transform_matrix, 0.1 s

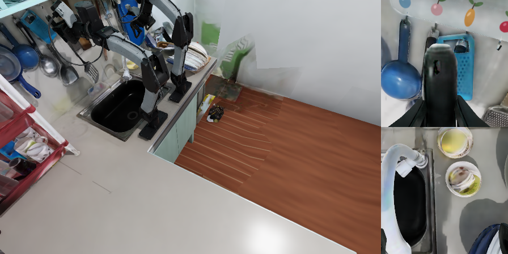R 269 -202 453, 44 -1 -90, -1 -100 0, 98. L 381 173 606, 97 25 0, 24 -94 22, 25. Camera -467 617 962, 27 -53 -80, -89 -46 0
right matrix: 0.899 -0.012 0.439 0.269 -0.009 -1.000 -0.008 -0.202 0.439 0.004 -0.899 0.453; gripper: 0.098
left matrix: -0.051 0.240 0.969 0.381 0.217 -0.945 0.246 0.173 0.975 0.223 -0.004 0.606; gripper: 0.025

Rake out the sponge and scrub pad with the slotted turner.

right matrix: 0.898 -0.012 0.439 0.269 -0.009 -1.000 -0.008 -0.202 0.439 0.003 -0.898 0.453
left matrix: -0.050 0.332 0.942 0.368 0.306 -0.893 0.331 0.201 0.951 0.305 -0.056 0.580; gripper: 0.000
